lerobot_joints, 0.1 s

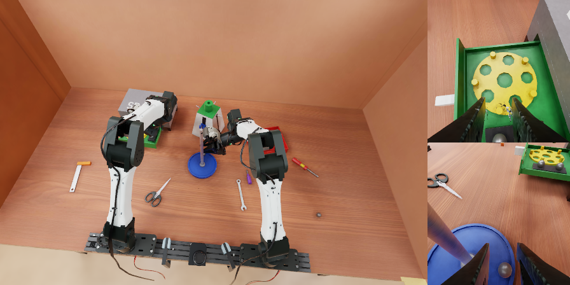R joints 17 134 95 -41 -61 -80, 396 23 74, -17 86 -48, 98 21 1, 28. L joints -10 130 103 -60 -45 -85, 456 300 97, 14 69 -71, 98 -21 -1, 26. Camera -132 -47 920, 55 3 -83, 9 -100 2
{"right_j1.pos": 17.4, "right_j2.pos": 134.1, "right_j3.pos": 95.0, "right_j4.pos": -41.4, "right_j5.pos": -60.9, "right_j6.pos": -80.3, "right_grip.pos": 30, "left_j1.pos": -9.8, "left_j2.pos": 129.7, "left_j3.pos": 102.6, "left_j4.pos": -60.1, "left_j5.pos": -44.8, "left_j6.pos": -84.9, "left_grip.pos": 28}

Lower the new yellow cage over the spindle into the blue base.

{"right_j1.pos": 17.9, "right_j2.pos": 136.0, "right_j3.pos": 94.5, "right_j4.pos": -41.7, "right_j5.pos": -61.3, "right_j6.pos": -81.1, "right_grip.pos": 31, "left_j1.pos": -9.8, "left_j2.pos": 129.7, "left_j3.pos": 102.6, "left_j4.pos": -60.1, "left_j5.pos": -44.8, "left_j6.pos": -84.9, "left_grip.pos": 27}
